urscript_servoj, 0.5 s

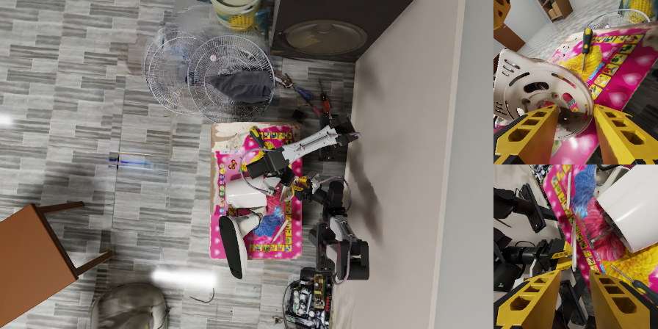R joints 26 95 82 -82 -29 -36, 215 -45 176, -28 41 -87, 81 -38 -44, 36. L joints -88 86 18 23 -51 -7, 139 -32 61, 79 -42 -44, -61 -65 -46, 45. Camera 357 -47 1529, 0 -4 -100, -100 -4 0
servoj([0.4470, 1.6656, 1.4393, -1.4306, -0.5013, -0.6348]) # right
rq_move(157) # right
servoj([-1.5427, 1.4962, 0.3147, 0.3988, -0.8830, -0.1188]) # left
rq_move(132) # left

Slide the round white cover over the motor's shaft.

servoj([0.4620, 1.6358, 1.3987, -1.4046, -0.5230, -0.6247]) # right
rq_move(156) # right
servoj([-1.5481, 1.5118, 0.2921, 0.4408, -0.9233, -0.0561]) # left
rq_move(173) # left
